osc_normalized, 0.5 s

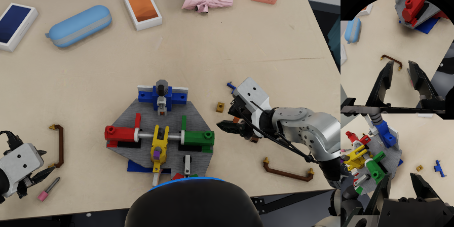R 308 -138 121, 48 55 -68, 65 -75 -15, 42. L 256 264 114, 53 -48 -70, -83 -47 -30, 33. Camera 37 23 696, 46 -5 -89, -11 -99 0

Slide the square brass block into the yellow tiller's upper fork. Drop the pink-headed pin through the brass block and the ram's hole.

[0.147, -0.039, -0.118, -0.079, 0.126, -0.364, 0.08, -0.203, 0.263, -0.225, -0.260, 0.073, 0.260, 0.16]
